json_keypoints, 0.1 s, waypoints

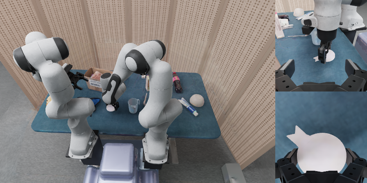R 248 97 51, -1 0 -100, -49 -87 0, 77. L 308 288 232, -16 -88 -45, -98 18 -1, 85. Camera -537 -157 1066, 69 4 -72, 6 -100 0
{"right": {"points": [249.3, 96.9, 171.0, 271.9, 139.0, 50.7, 224.7, 54.6, 51.2]}, "left": {"points": [326.3, 393.4, 285.9, 256.0, 297.0, 232.0, 359.2, 278.4, 232.6]}}

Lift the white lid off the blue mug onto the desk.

{"right": {"points": [251.4, 101.5, 149.1, 264.1, 126.7, 29.1, 236.9, 76.9, 29.2]}, "left": {"points": [328.5, 432.7, 305.9, 258.1, 334.2, 255.8, 361.6, 316.4, 255.5]}}
